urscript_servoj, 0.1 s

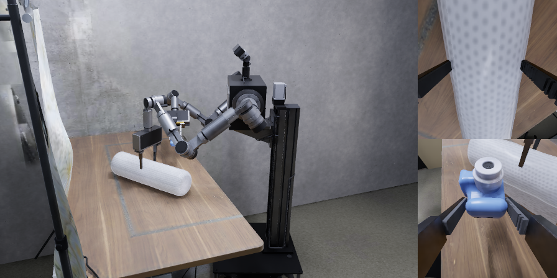R joints 143 -109 -88 -74 42 112 -60, 456 49 162, -7 78 -62, 100 9 0, 49. L joints -143 -84 130 -90 -42 121 -18, 569 265 113, 6 -5 -100, -55 -84 1, 89. Torso joints 642. Base. Head 0 46. Camera 250 1910 841, 1 -94 -34, -100 -1 0
servoj([2.4902, -1.9033, -1.5396, -1.2868, 0.7325, 1.9565, -1.0413]) # right
rq_move(121) # right
servoj([-2.4890, -1.4737, 2.2703, -1.5777, -0.7315, 2.1078, -0.3138]) # left
rq_move(8) # left
set_torso([0.642])
set_base([0.000, 0.000, 0.0000])
set_head([0.0000, 0.7969])

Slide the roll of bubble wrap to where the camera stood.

servoj([2.4885, -1.9075, -1.5429, -1.2870, 0.7298, 1.9519, -1.0404]) # right
rq_move(237) # right
servoj([-2.4919, -1.4700, 2.2683, -1.5704, -0.7319, 2.1047, -0.3057]) # left
rq_move(38) # left
set_base([0.000, 0.000, 0.0001])
set_head([-0.0001, 0.7959])
